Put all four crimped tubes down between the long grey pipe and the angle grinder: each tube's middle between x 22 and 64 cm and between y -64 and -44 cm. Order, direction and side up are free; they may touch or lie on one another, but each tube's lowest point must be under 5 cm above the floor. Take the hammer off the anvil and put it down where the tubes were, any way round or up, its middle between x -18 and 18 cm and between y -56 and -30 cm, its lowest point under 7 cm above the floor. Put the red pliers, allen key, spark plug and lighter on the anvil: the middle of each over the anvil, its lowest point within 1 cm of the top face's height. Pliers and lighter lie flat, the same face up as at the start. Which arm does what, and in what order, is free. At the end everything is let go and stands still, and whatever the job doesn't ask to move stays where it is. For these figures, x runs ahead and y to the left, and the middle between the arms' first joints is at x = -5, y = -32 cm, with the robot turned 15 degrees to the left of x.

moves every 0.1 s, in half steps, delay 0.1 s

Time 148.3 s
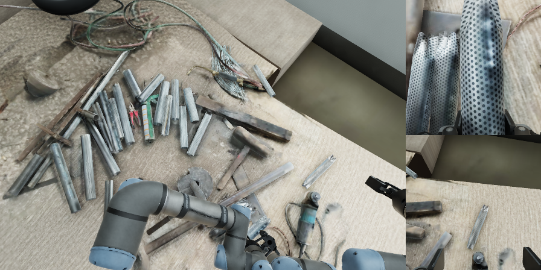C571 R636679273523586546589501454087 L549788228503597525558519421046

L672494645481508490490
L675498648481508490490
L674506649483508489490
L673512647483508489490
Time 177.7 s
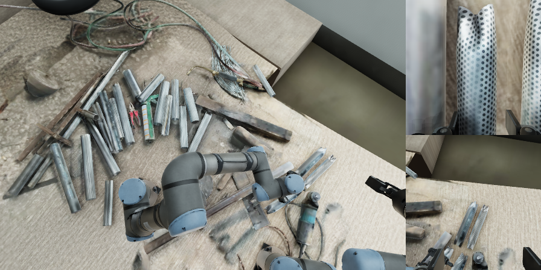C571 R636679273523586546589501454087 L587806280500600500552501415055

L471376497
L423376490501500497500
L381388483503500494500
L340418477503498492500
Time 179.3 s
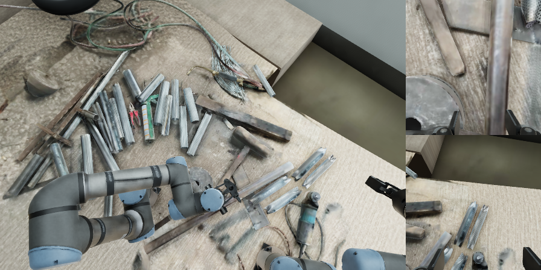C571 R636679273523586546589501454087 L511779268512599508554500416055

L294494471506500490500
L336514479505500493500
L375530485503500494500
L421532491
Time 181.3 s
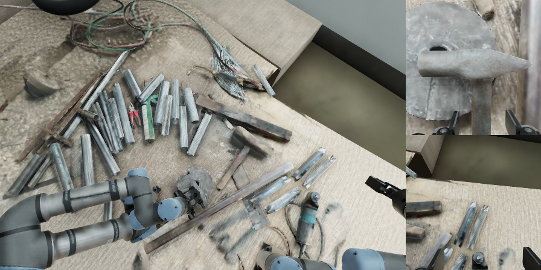C571 R636679273523586546589501454087 L481789265517598511556500417055

L508544507
L505532506
L505524504
L504516503
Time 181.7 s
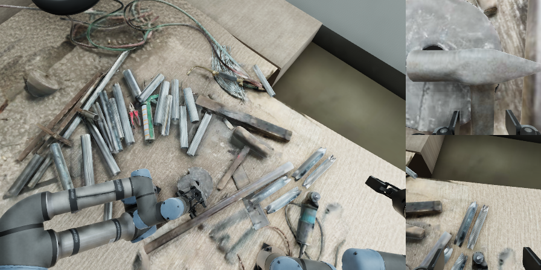C571 R636679273523586546589501454087 L482795265517598511556500417055

L501510502
L501506502501500502460
L501502502501500502460
L501500502500500500460
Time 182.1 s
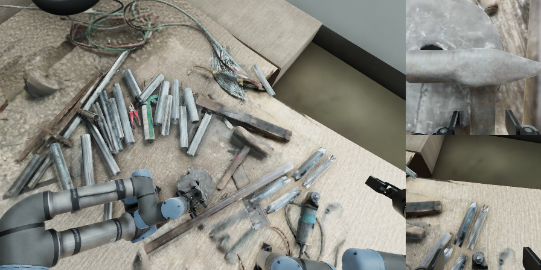C571 R636679273523586546589501454087 L483797265516598511556500417055

hold
L503498501500500500460
L503498501500500500470
L503498501500500500473
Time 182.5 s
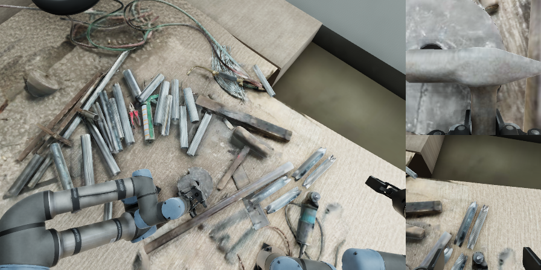C571 R636679273523586546589501454087 L483797265516598511556500417027

L501498502500500500473
L501498502500500500473
hold
L504482503497500506490
L509464504491500514490
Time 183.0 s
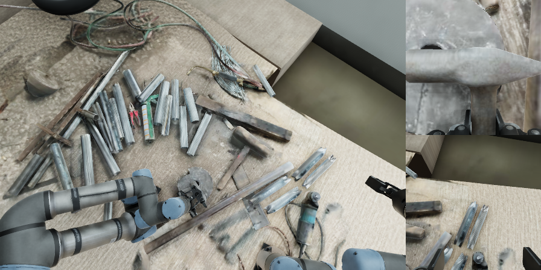C571 R636679273523586546589501454087 L483797266516598511556500417027

L535458489489500517490
L559456474487500518490
L595468444489498514490
L625480420493498508490
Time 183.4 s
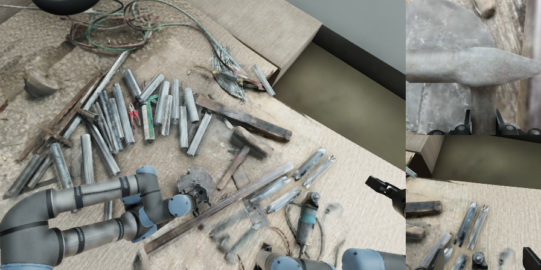C571 R636679273523586546589501454087 L486792265510599507556500417027

L649490401496498505490
L663496389
L669502383499498503490
L672504380
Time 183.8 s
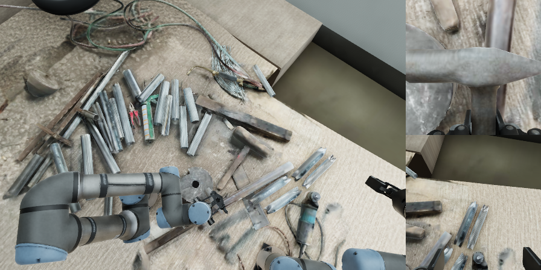C571 R636679273523586546589501454087 L503790255507600505557500418027

L670512381499496503490
L668518382
L642542400497496504490
L617562417496498505490
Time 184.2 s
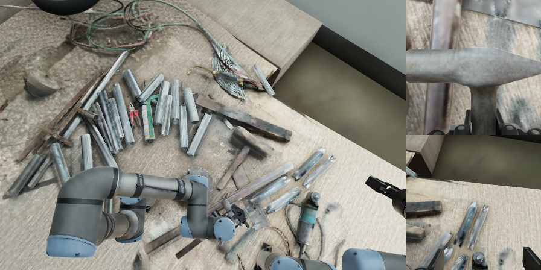C571 R636679273523586546589501454087 L523791241506600504558500419027

L578580442495498507490
L550592461495498507490
L527584477497500506490
L513574486
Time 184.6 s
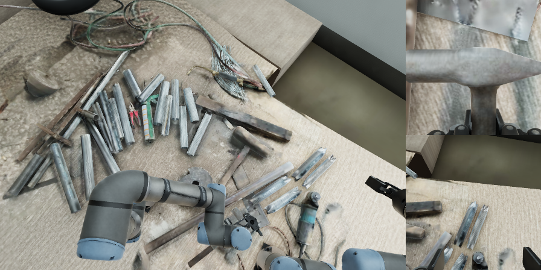C571 R636679273523586546589501454087 L534799233503600503559500419027

L505558493
L502546495
L498534496
L496526497
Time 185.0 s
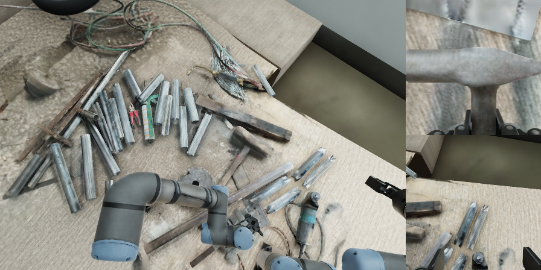C571 R636679273523586546589501454087 L536806232502600502559500419027

L496518497498500501514
L495514498498500501510
L496510500498500501510
L496506500500500500510
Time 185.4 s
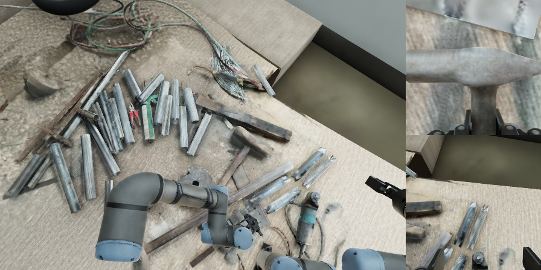C571 R636679273523586546589501454087 L536808232502600502559500419028

L496504500500500500509
L494506501
L496504500
L496504500
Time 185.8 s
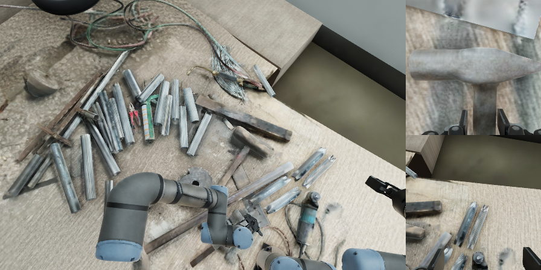C571 R636679273523586546589501454087 L536809232502600501559500419037

hold
hold
hold
hold
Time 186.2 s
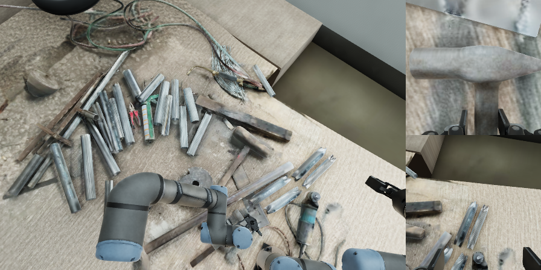C571 R636679273523586546589501454087 L536809232502600501559500419037

hold
L502478499
L500456500
L499408512500496500500
L500364522502492499500
L500366574503474496500
L501380623503458494500
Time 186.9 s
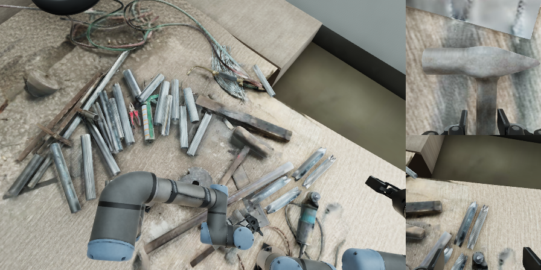C571 R636679273523586546589501454087 L535801233502600502560500420037

L501414668504442491500
L501444698506432490500
L498468715506426490500
L498480724506424490500
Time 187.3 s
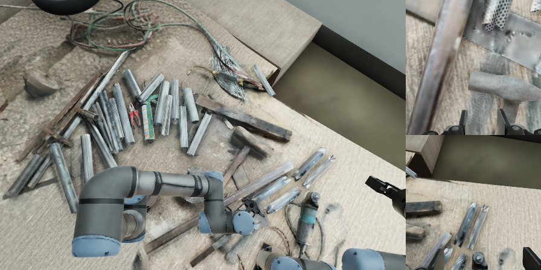C571 R636679273523586546589501454087 L536789250504600504575500434037

L498486728506422490500
L498488731506422490500
L498490731508422489500
L498490731508422489500
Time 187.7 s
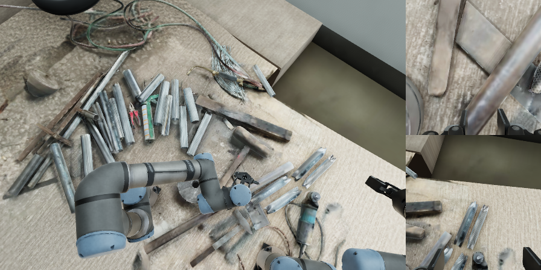C571 R636679273523586546589501454087 L536787277506599508592498461037

L498490731508422489500
L498492731508422489500
L498492733508420489500
L499490734508420489500
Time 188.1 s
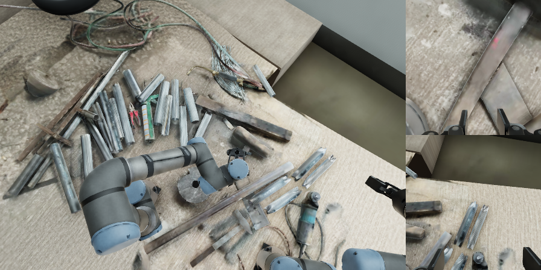C571 R636679273523586546589501454087 L536787305507599514600494493037

L499490734508420489500
L498490735508422489500
L497490734507422487500
L497492734507422487500
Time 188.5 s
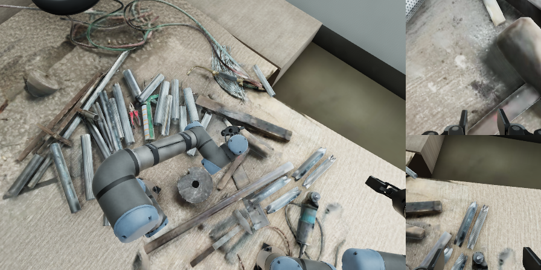C571 R636679273523586546589501454087 L536786332505598519596490525037

L497518722506428490500
L498544710506434490500
L499562665503452494500
L502574621503466496500
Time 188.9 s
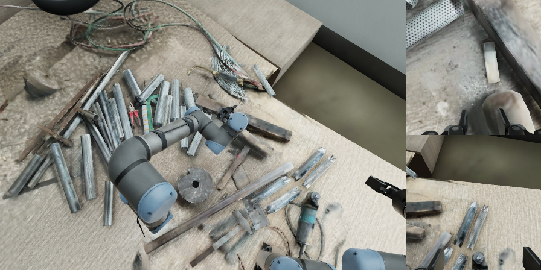C571 R636679273523586546589501454087 L536788359503597523584485553037

L501558576501480497500
L500540543502490499500
L500522522
L499510512
